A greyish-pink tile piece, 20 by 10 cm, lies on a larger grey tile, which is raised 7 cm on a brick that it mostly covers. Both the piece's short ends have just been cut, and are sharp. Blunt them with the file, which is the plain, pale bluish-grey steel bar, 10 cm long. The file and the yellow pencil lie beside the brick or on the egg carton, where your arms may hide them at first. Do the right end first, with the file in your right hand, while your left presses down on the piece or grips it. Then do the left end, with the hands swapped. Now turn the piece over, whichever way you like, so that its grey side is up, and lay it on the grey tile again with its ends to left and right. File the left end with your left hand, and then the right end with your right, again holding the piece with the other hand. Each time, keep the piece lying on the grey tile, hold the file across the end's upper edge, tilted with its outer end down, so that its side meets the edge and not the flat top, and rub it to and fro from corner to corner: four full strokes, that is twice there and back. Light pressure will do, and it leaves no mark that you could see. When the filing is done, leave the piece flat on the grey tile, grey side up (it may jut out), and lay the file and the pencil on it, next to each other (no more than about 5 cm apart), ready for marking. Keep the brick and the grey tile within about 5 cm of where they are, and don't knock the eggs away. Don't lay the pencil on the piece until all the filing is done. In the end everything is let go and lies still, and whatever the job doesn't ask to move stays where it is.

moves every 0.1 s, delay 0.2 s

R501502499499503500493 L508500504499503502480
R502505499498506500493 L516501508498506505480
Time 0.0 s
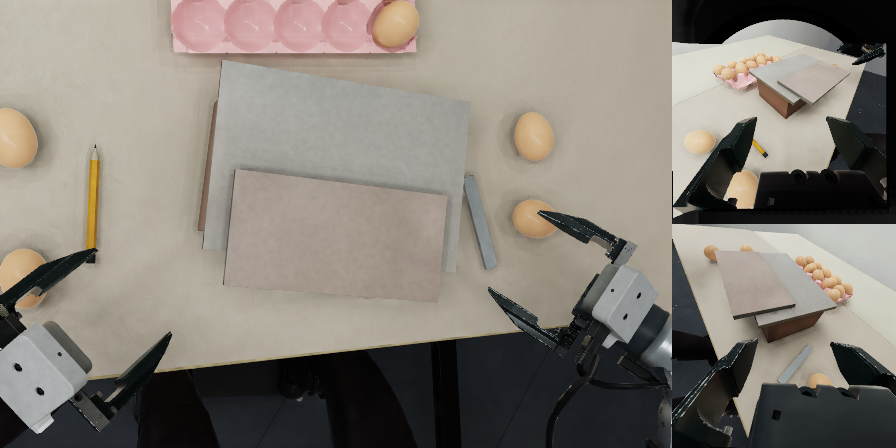C573 R592653245433553553555487583082e622634174 L504649239577532556560494420082e478639169

R503508497497511500490 L526502514497509508468
R505509497496515500493 L533504516496511511477
R504507498497513500500 L528505512495510509488
R504507498497513500492 L528507512494510510478
R504509497496514500493 L530507514494511510479
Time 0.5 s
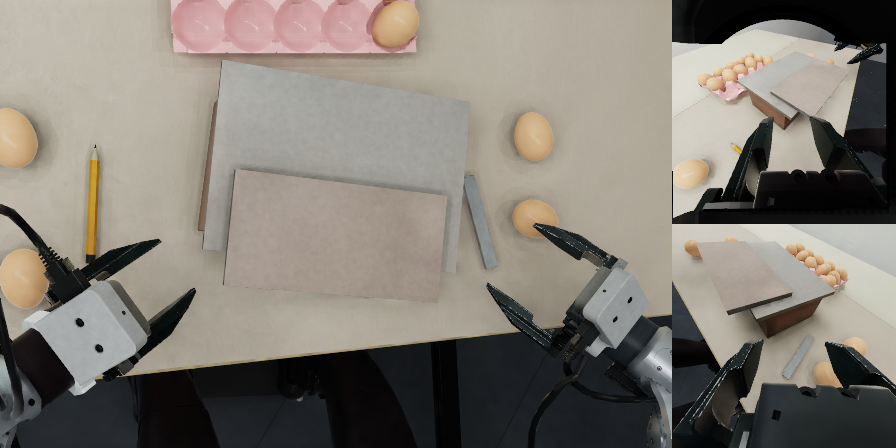C573 R594657244442556560567491574069e621635171 L515648245580541545550499413041e478637180

R503508497496512501500 L526507513495509510489
R503507497496512501493 L524510512494509510478
R504508497496512501493 L524508512495508510479
R503508496496512500500 L524506513496508509492
R502505497497508500500 L515507507496506506500
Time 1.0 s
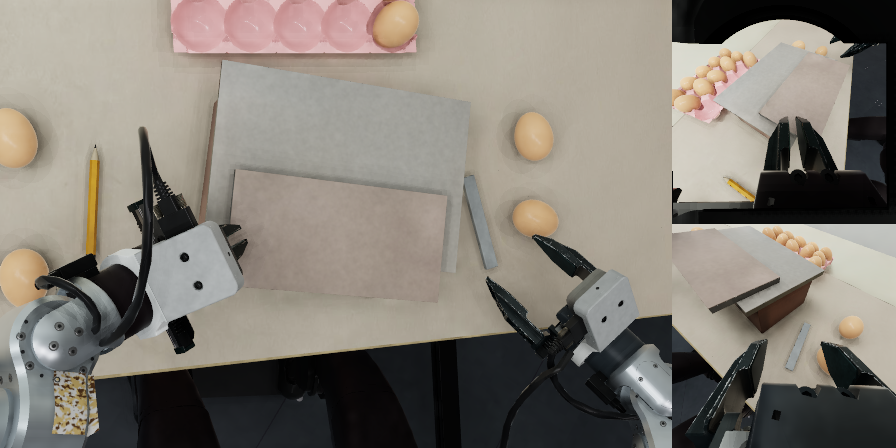C573 R596660243454559567580495559057e619638168 L528648252579553531536501407000e480634194

R502506496497509500493 L511506507497505506500
R503508496496511500493 L511503507498504505500
R502509495496511501500 L512500508499504505500
R502506497497507500500 L507501505499502503500
R502506497497507500493 L503500503
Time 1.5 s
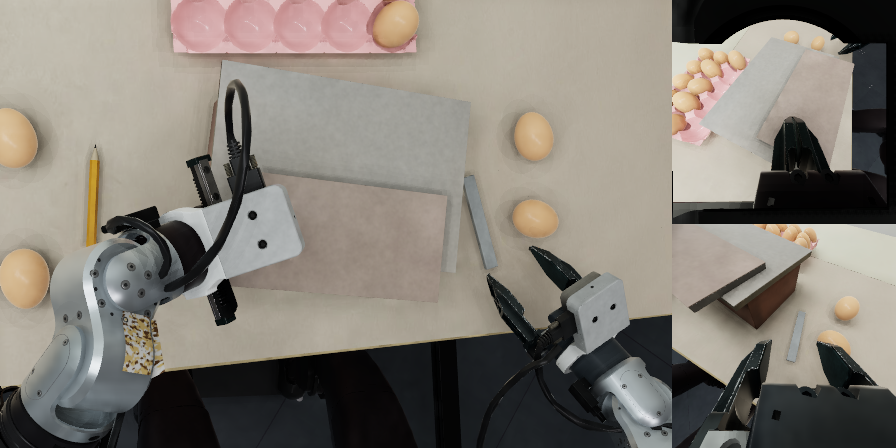C573 R597664241465562570589498546050e616641166 L535650255576561521527499404000e484631203

R502507496497508500493 L501498502
R501507496497509501500 L501496502
R501506497497509500500 L501496502
R501507496497508500500 L501496503
R500506497497508500500 L501497502
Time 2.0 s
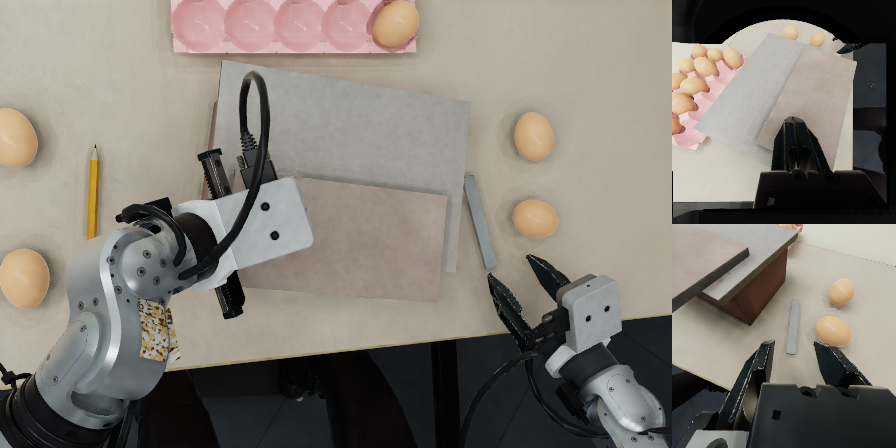C573 R599667240475565571594500534044e613643166 L535651255576562520527499404000e485631205

R499504498498505500500 L500498501
R499502498
R498500499
R497499500
R497499500
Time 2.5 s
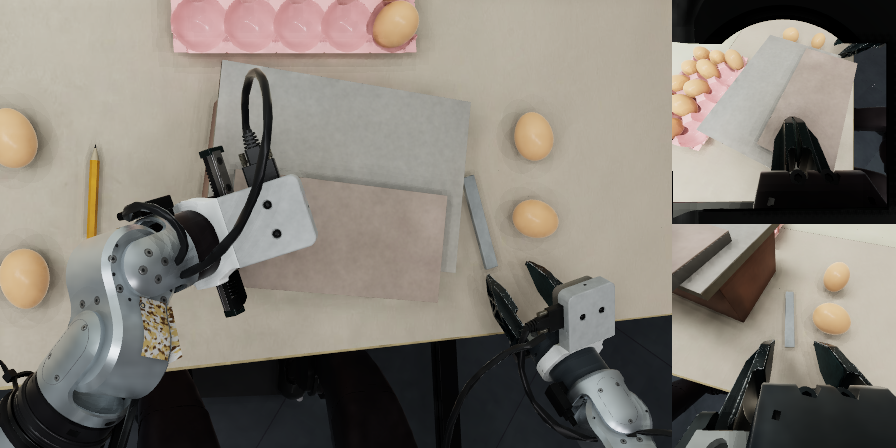C573 R600668239480568571596500526044e610645166 L535650255576562520527499404000e485630205

R497499500
R497499500
R498500500
hold
hold
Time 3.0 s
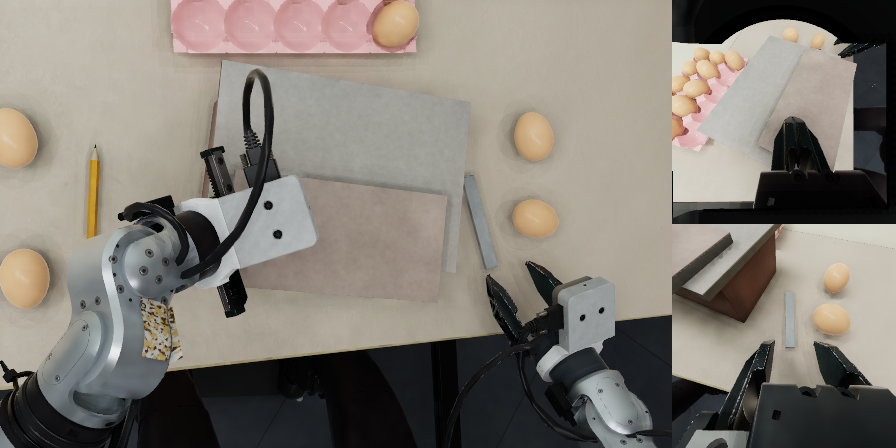C573 R599668239480567571596500527044e610645166 L536650255576562520527499404000e485631205

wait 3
R499507502500500501484 L500504501
R498515503500501501484 L500508501
R499520503500501500491 L500513501
R501520502 L500517500
R502515501 L501518500
R502511500 L501518500
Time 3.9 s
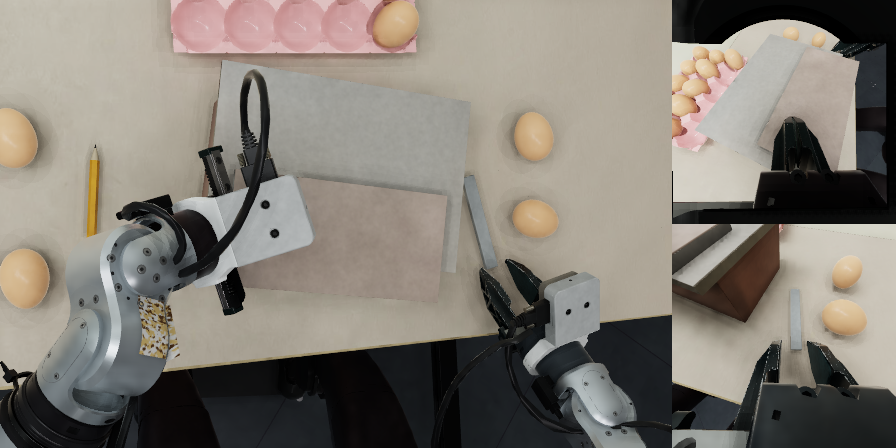C573 R598673240479567571596502527028e609646165 L536652255576562520526499404000e486632205

R502507499 L501514500
R502504498 L500512499
R502503498 L499512498
R502503498 L499511498497500501500
R502503498 L499511497496499502500
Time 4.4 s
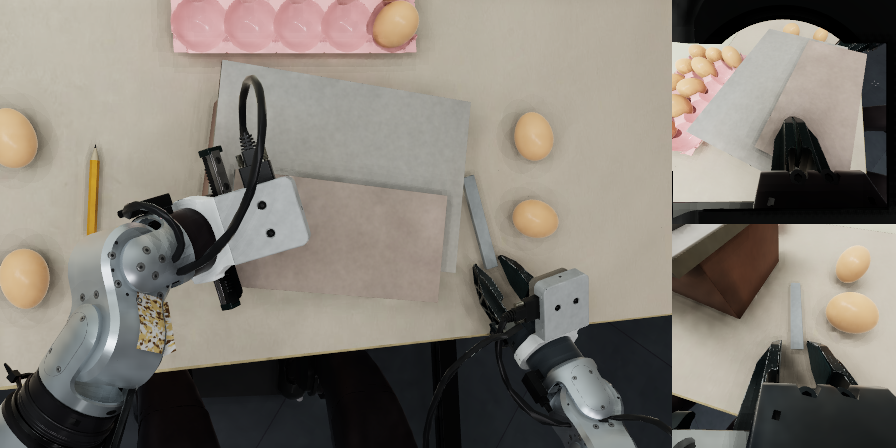C573 R598675241479566572596502527028e608646165 L536655256577560521525502403000e486633204

R502503498 L499512497496499502500
R502503497499501499472 L499512497497499502500
R502503498499501499472 L499511497497499502500
R500502498498500500486 L498511497497499502500
R500502498498500500486 L498511497497499502500
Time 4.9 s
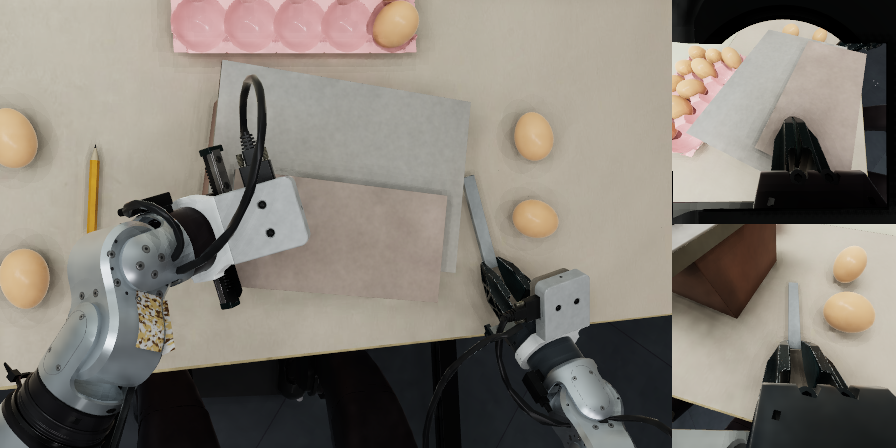C573 R598675241480566573597500526013e608646165 L536655256577560521525502403000e486633204

R500502498498500500486 L499510498497499502500
R500493498 L498511498497499502500
R500484498 L498510497496499502500
R500471500 L498510497496499501500
R500458504 L499510497496499501500
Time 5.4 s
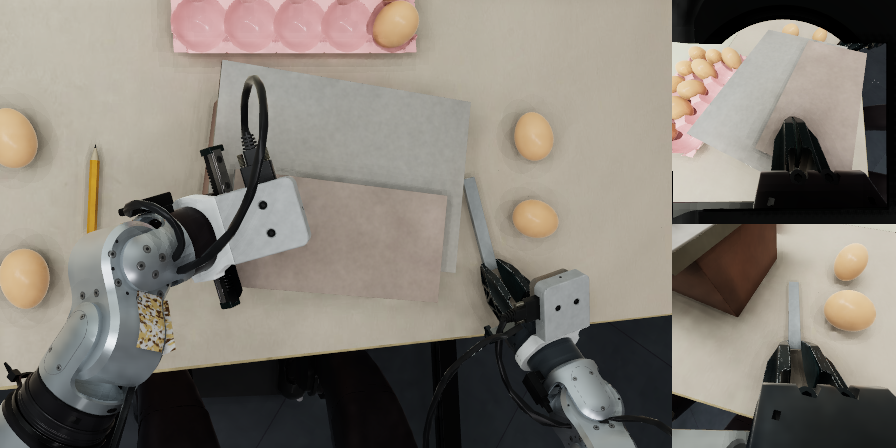C573 R598675239480569570597501526014e609645166 L536655256577560521524502403000e486633204

R497454504506494502490 L499510497497499501500
R495459499506487504490 L499510497497499501500
R491465496508478507490 L499511497496499501500
R486466495510471509490 L498511497496498502500
R484467495511468511490 L498511497496498502500
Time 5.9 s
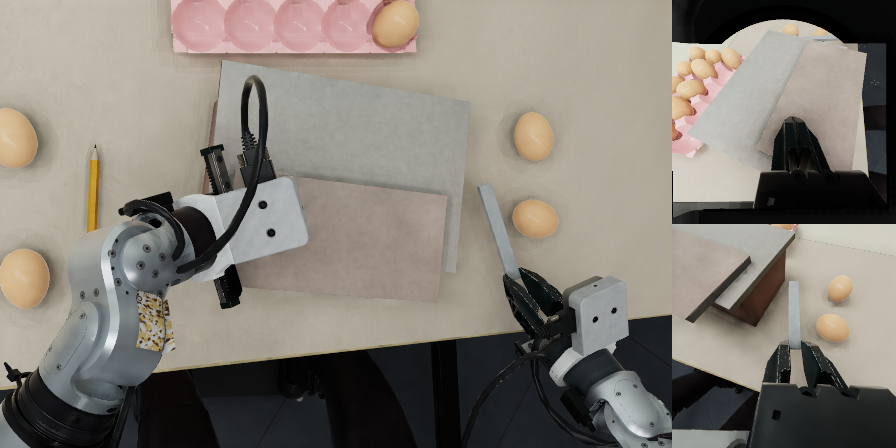C573 R597661238469567567592504539014e614642169 L536655256577560521524502403000e486633204

R484466496512467511490 L498511497496498502500
R483474498512470510490 L498511497496499501500
R482482498511472509490 L498510497496499501500
R480491499510475508490 L498511497496499501500
R480496500509477506490 L499510497496499502500
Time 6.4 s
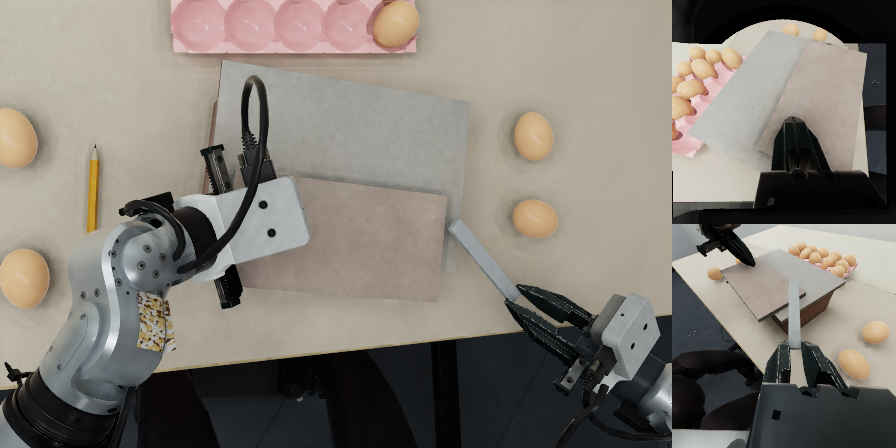C573 R589652234430552549563512577014e621635168 L536655256577560521524502403000e486633204

R479499499509478505490 L499510497496499502500
R479500499508479506490 L498511497496499502500
R480500499508480506490 L498510497497498501500
R481501499508481505490 L498510497497499501500
R488501500507487503490 L498511497497499501500
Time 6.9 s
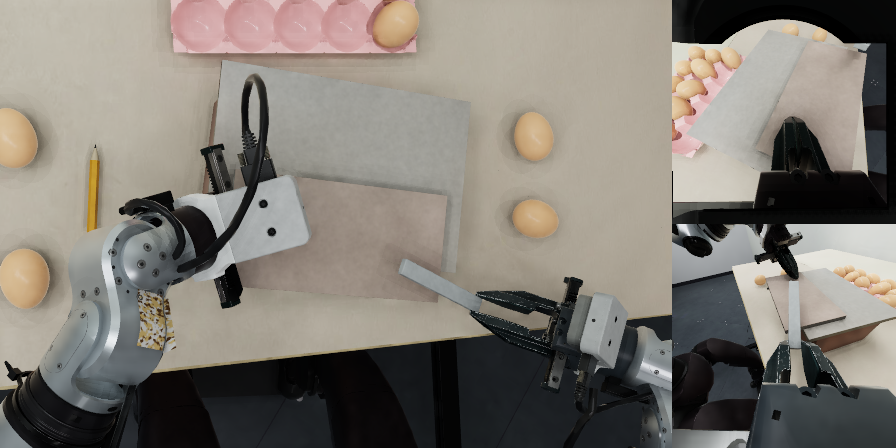C573 R579653233413541526533510594014e620637173 L536655256577560521524502403000e486633204

R494500502506493502490 L498511497496499502500
R498497503505497501490e503496504 L498511497496498502500
R499494504505498501490e504495504 L498511497496498502500
R499492504504499501490 L498510497496499502500
R499492505504500502490 L498511497496499502500
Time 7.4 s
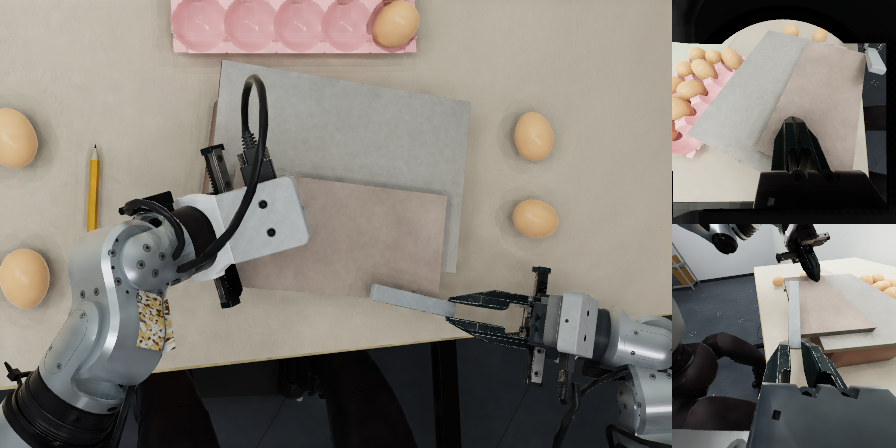C573 R576656232409539516521508597014e619638177 L536655256577560521524502403000e486633204

R499492505504500501490 L498511497496499501500
R500493504504500501490 L498510497497499501500
R500495503 L498510496497499502500
R501497502 L498511497496498502500
R500498501 L498511497496498502500
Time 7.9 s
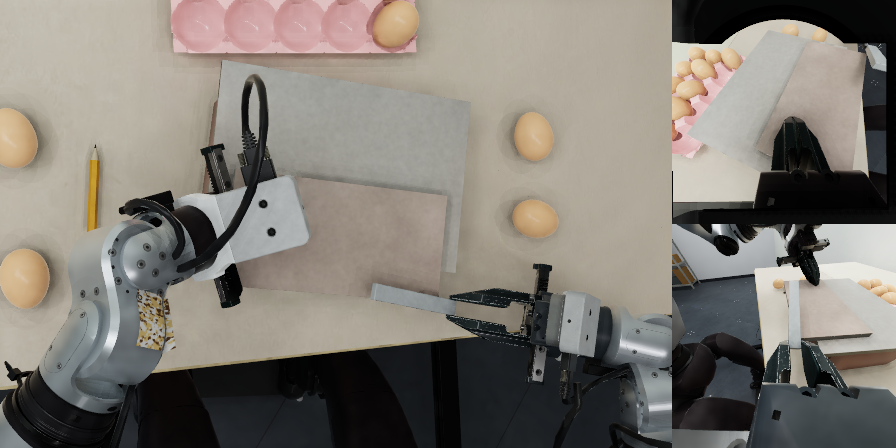C573 R575654233409537517521506598014e619637177 L536655256577560521524502403000e486633204

L498511497496499501500
L498511497496499501500
L498511497496499501500
L498510496496499502500
R499504501 L498510496496498502500
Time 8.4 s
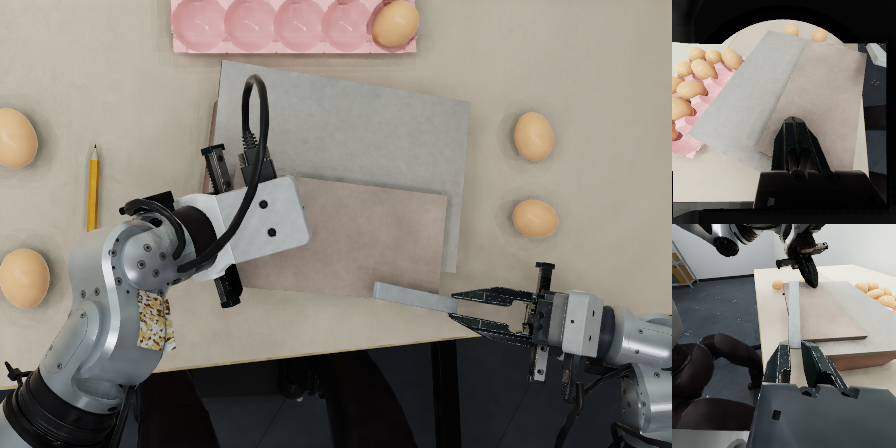C573 R575653233409537518521505598014e619637177 L536655256577560521524502403000e486633204

R498507501 L498511496496498502500
R499510502 L498511497496499501500
R501511502 L498511497496499501500
R501508505 L498511497496499501500
R501507507 L498511496496499502500
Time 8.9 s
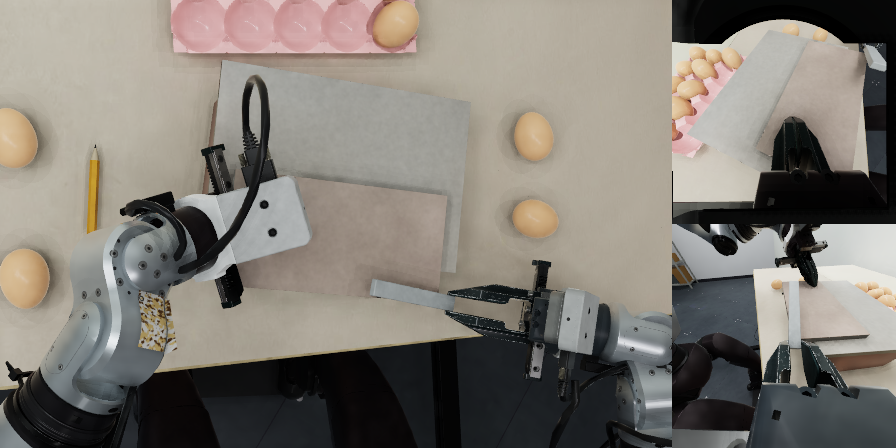C573 R575655234409537518521505598014e619638178 L536655256577560521524502403000e486633204

R501505510 L498511496496499502500
R501506512 L498511496496499502500
R501506513e501495513 L498510497496498501500
R501506513e501495513 L498510497496498501500
R502506513 L498511497496499502500
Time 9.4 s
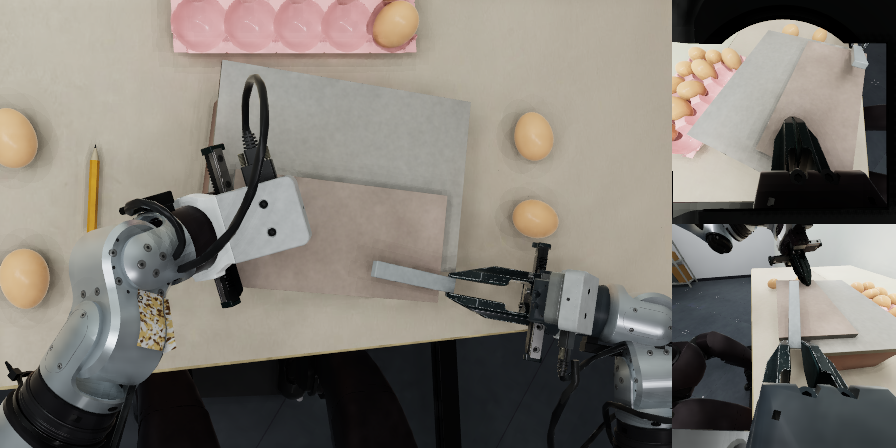C573 R576655239409537518520503598014e618638183 L536655256577560521524502403000e486633204

R502506513 L498511496496499502500
R502506513 L498511496496499502500
R501506513 L498510497497499501500
R501506514 L498511497496499501500
R501506513 L498511497496499502500
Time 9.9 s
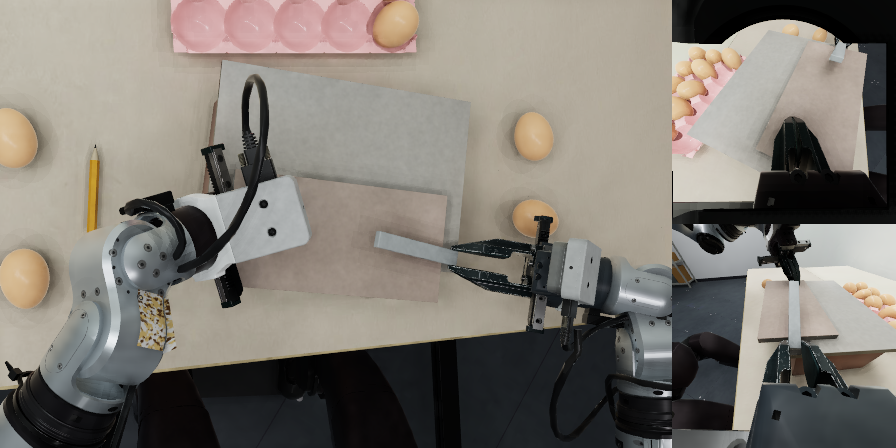C573 R576655245408536518520504598014e617636189 L536655256577560521524502403000e486633204

R502506513 L498511496496498502500
R502506513e497493515 L498510496496498502500
R502506514e497492516 L498511496496499502500
R501507513 L498511496496499501500
R501506513 L498511496496499501500
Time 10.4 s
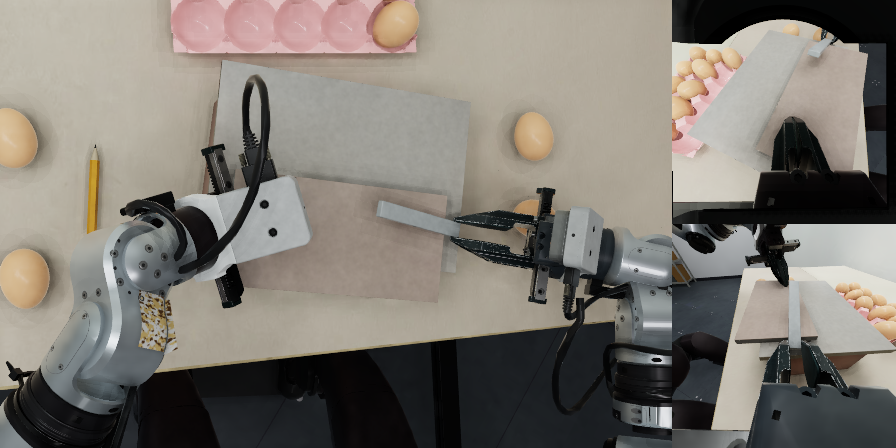C573 R577655251409537517520504598014e614634196 L536655256577560521525502403000e486633204

R501506513 L498511496496499501500
R501507511 L498510496496499501500
R501507509 L498511496496499501500
R498509497 L498511496496499501500
R496511486 L498511496496499501500
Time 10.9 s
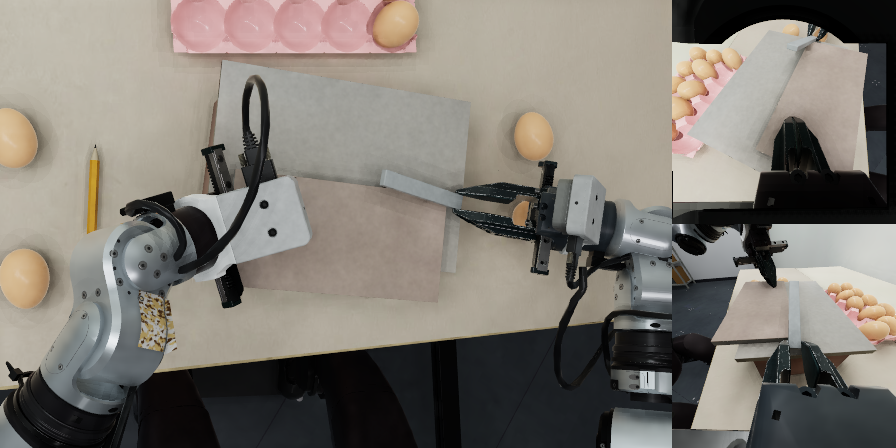C573 R578656257408535518521504598014e613632201 L536655256577560521525503403000e486633204

R495510480 L498511496496499502500
R494510476496497498490e514502481 L498511496496499502500
R494509476495497499490e513500483 L498511496496499502500
R493509476495497500490 L498511496496499502500
R492508477496497500490 L498510496496499501500
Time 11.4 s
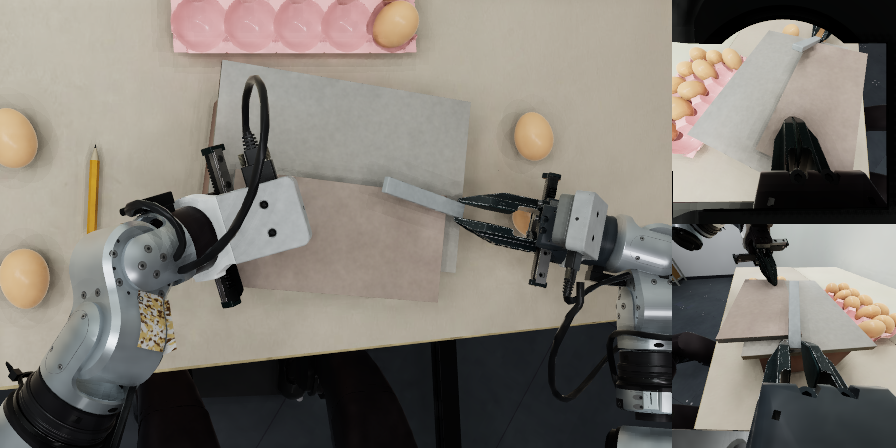C573 R578656253410537522524501597014e616633196 L536655256577560521525503403000e486633204

R492508477496496500490 L498510496496499501500
R493509476496496499490 L498511496496499502500
R494509476496497499490 L498511496496499502500
R494509475495497499490 L498511496496499502500
R494509476495497500490 L498511496496499501500
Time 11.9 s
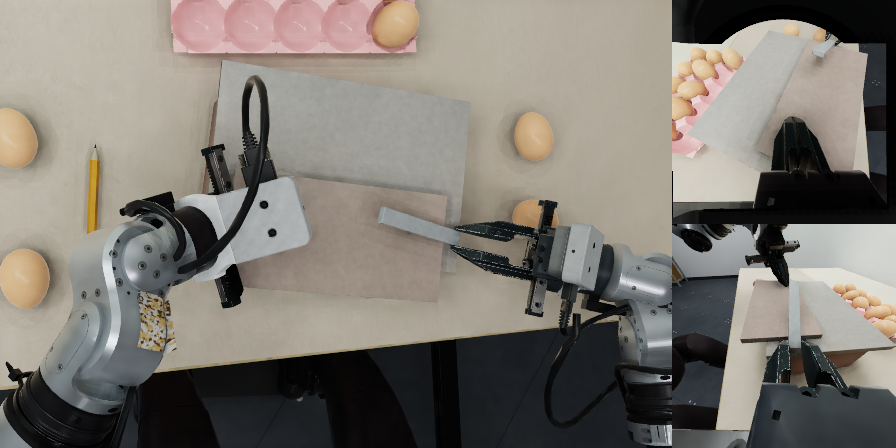C573 R577655247409536522524501597014e620633189 L536655256577560521525503403000e486633204

R495509476495497500490 L498511496496499501500
R496509476496497499490 L498510496496499501500
R496509475496497499490 L498511496496499502500
R496509475495497499490 L498511496496499502500
R496509476495497499490 L498511496496499502500
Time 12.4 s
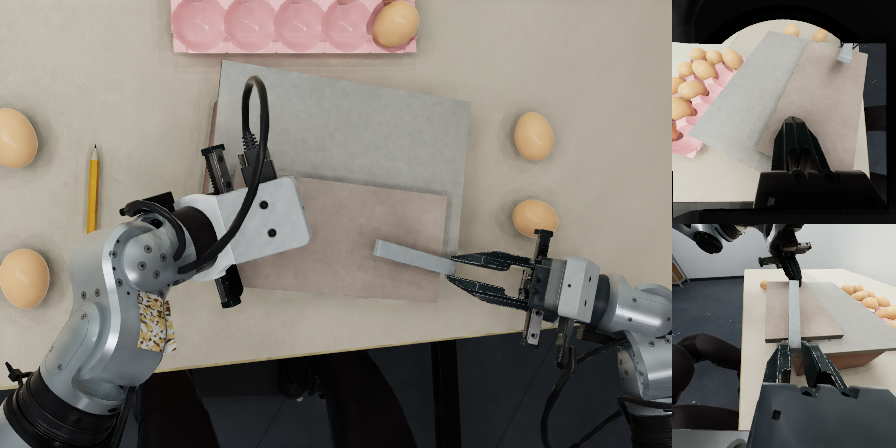C573 R576655240409535522524501597014e622632183 L536655257577560521525503403000e486633204

R496509476495497499490 L498510497496499501500
R497509478495498499490 L498510497496499501500
R497509480495498499490 L498510497496499501500
R500507494495497499490 L498509496496499502500
R503505508496498499490 L498510496496499502500
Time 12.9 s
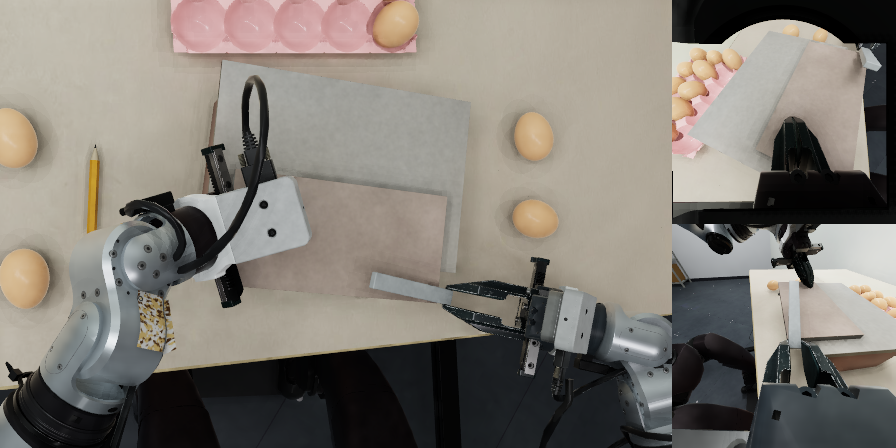C573 R575655234409535522523501597014e623632179 L537655257577560521525503403000e486633204

R504506514496499499490 L498510496496499502500
R504506516497501499490 L497510497496499502500
R504507513498501498490 L498510497496499502500
R503506513 L498510496496499502500
R503506513 L498509496496499502500
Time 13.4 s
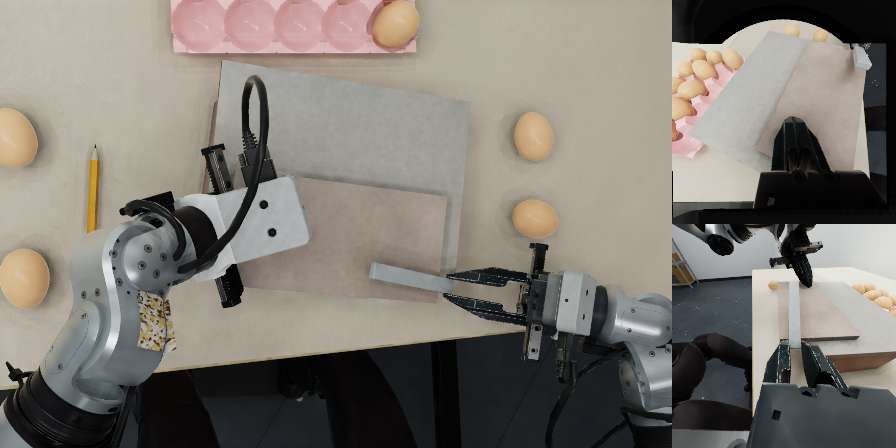C573 R575655238408536517520504598014e622632184 L537655257577560521525503403000e486633204

R503506514 L498510496496499501500
R504507513 L498510497496499501500
R503506513 L497510497496499501500
R503506513 L498510496496499501500
R503506514 L498509496496499502500
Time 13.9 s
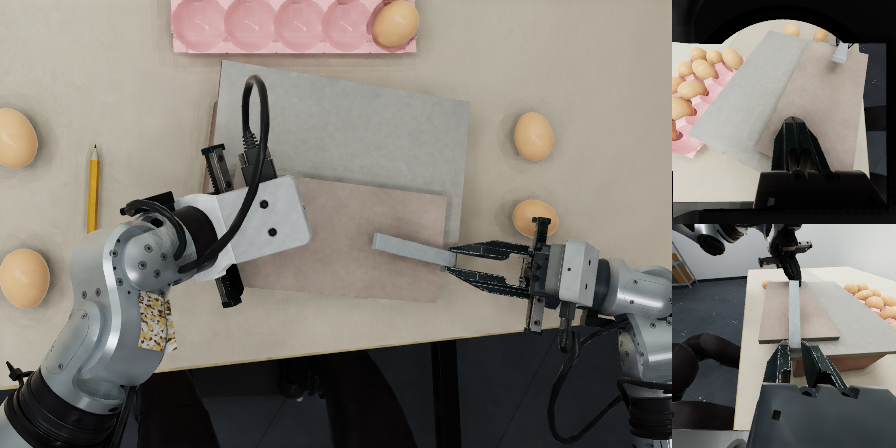C573 R576655244408536517520504598014e620632189 L537655257577560521525503403000e486633204

R503506514 L498509496496499502500
R503506514 L498510496496499502500
R503507513 L498510496497499501500
R502506512 L498510496497499501500
R502506508 L498510497496499502500
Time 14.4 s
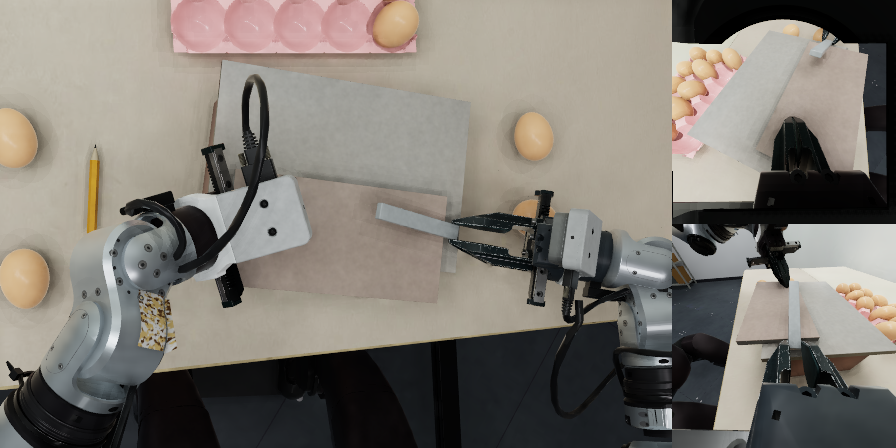C573 R577655251408536518520504598014e617632195 L537655257577560521525502403000e486633204

R502507506 L497510497496499502500
R501506507 L497510496496499502500
R501506508 L498509496496499501500
R501506506 L498510496496499501500
R500506505 L498510496496499501500
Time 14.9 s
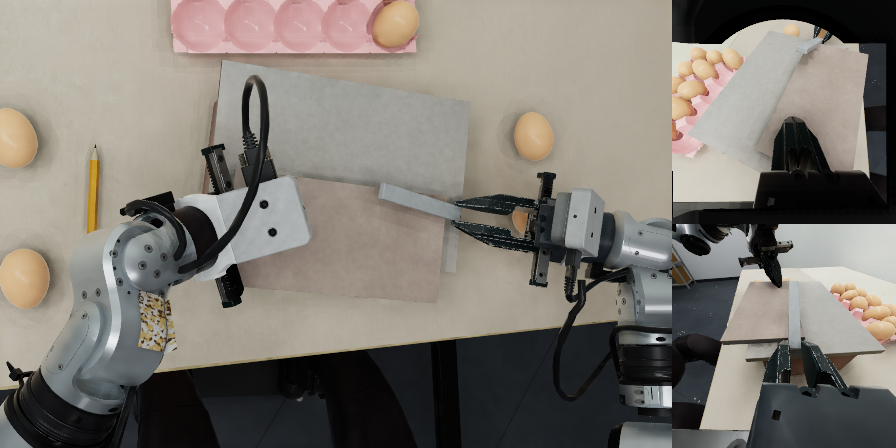C573 R577655255408536518521504598014e615631199 L537655257577560521525503403000e486633204

R499506506 L498510496496499502500
R498506504 L498510496496499502500
R498506501e500496504 L497510496496499502500
R498506500e501496502 L497510496496499501500
R498506499 L498510496496499501500
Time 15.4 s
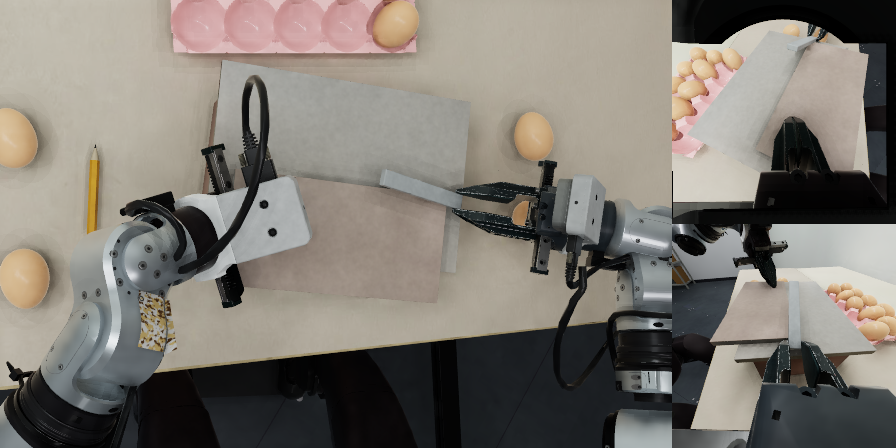C573 R578655257409536518520503598014e613630202 L537655257577560521525503403000e486633204

R498506499 L498510497496499501500
R498506499 L497510496496499502500
R498506499 L498509496496499502500
R498505499 L498509496496499502500
R499505500 L497510496496499502500
R498505500 L497510496496499501500
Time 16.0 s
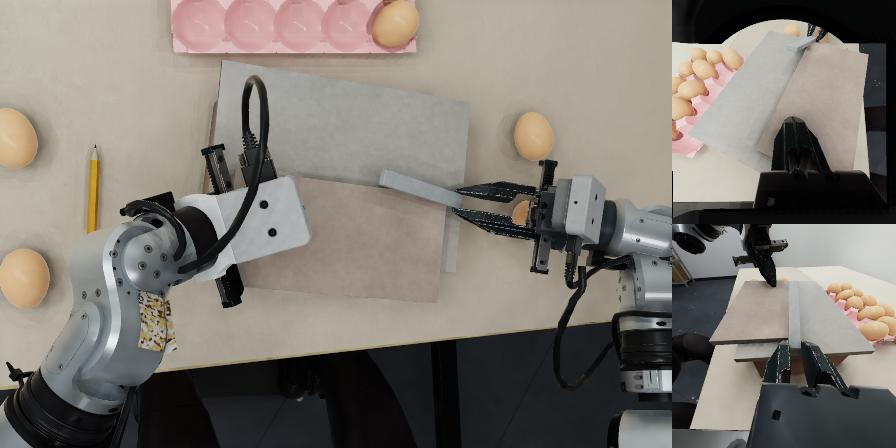C573 R578655257409536518521503598014e614629202 L537655257577560522525503403000e486634204

R499505500 L498510497496499501500
R499505500 L498510496496499501500
R499505500 L498509496496499502500
R498505499 L498509496496499502500
R498505499 L498510496496499502500
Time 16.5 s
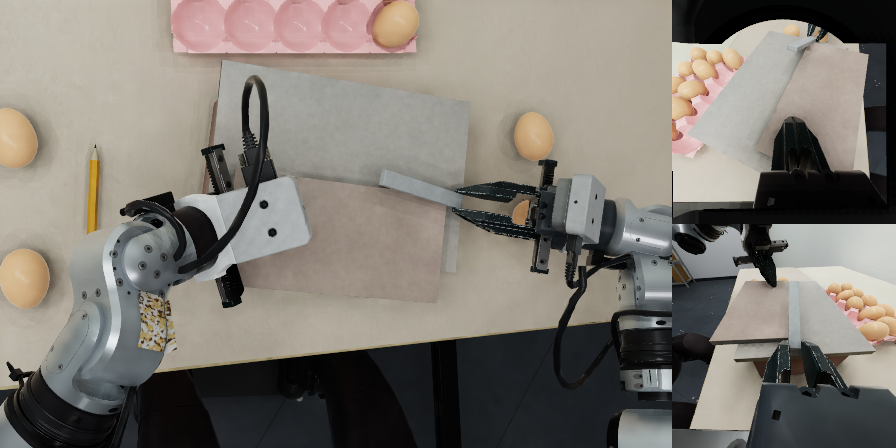C573 R578655257408536518520504598014e614629202 L537655257577560521525503403000e486634204

R499505499 L497510496496499501500
R499505499 L497510496496499501500
R499505499 L498510496496499501500
R498505494 L498510496496499502500
R497505489 L497510496496499502500
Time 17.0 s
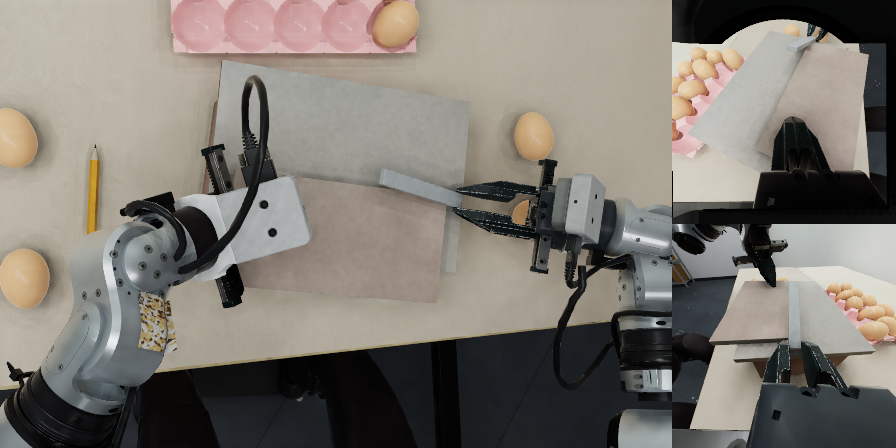C573 R578655257409536518521504598014e614629201 L537655257577560522525503403000e486634204

R496505484 L497510496496499502500
R495505480497498500490 L498510496496499501500
R495505478496497500490 L498510496496499502500
R495505478496497500490 L498510496496499502500
R495505477497496500490 L497510496496499502500
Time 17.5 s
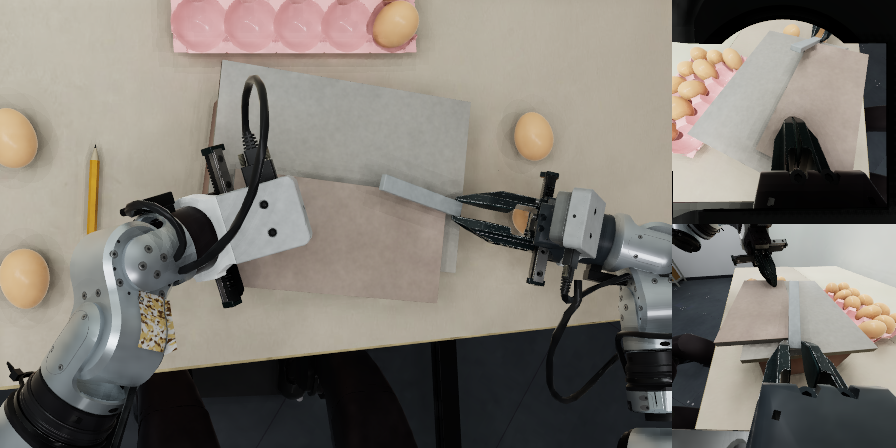C573 R577655254410537522525502597014e617630197 L537655257577560522525503403000e486634204

R495505477497496500490 L498510496496499501500
R495505477497496500490 L498510496496499501500
R496505477496497500490 L497510496496499501500
R496505477496497500490 L497510496496499502500
R496505476496497500490 L498510496496499502500
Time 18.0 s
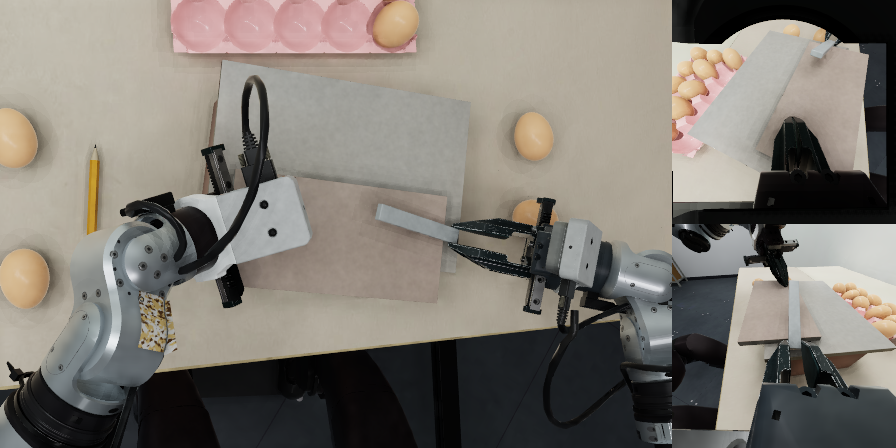C573 R576655247410537522524502597014e621630191 L537655257577560522525503403000e486634204

R496505477497497500490 L498510496496499502500
R497505477497497500490 L498510496496499502500
R497505477496497500490 L497510497496499501500
R497505476496497500490 L497510496496499501500
R497506477496497500490 L498510496496500501500
